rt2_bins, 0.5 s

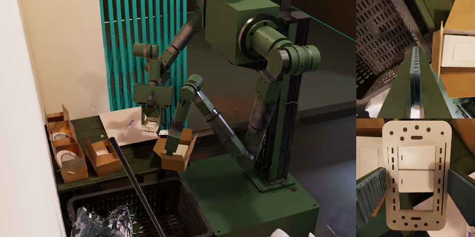R 428 -29 144, 18 30 -94, 85 -53 0, 64. L 421 170 128, 14 -24 -96, -52 -84 13, 0. Base. Camera 887 1505 1128, -30 -80 -52, -94 35 0

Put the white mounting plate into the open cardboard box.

0 75 179 127 129 128 126 102 128 128 128 128 128 128 255 128 128 128
